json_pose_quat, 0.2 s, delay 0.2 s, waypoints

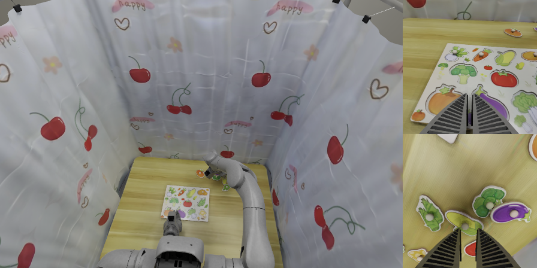R 631 -183 35, 21 -31 -93, 85 53 1, 26. L 357 124 23, 75 8 -65, 10 -100 0, 7. Camera -91 -65 1277, 67 4 -74, 7 -100 0
{"right": {"position": [0.631, -0.183, 0.035], "rotation": [0.170, 0.477, 0.858, -0.089], "gripper": 0.026}, "left": {"position": [0.357, 0.124, 0.023], "rotation": [0.022, -0.908, -0.044, -0.417], "gripper": 0.007}}

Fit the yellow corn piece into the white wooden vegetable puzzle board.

{"right": {"position": [0.625, -0.185, 0.029], "rotation": [0.162, 0.477, 0.860, -0.087], "gripper": 0.028}, "left": {"position": [0.357, 0.124, 0.024], "rotation": [0.018, -0.909, -0.040, -0.413], "gripper": 0.000}}
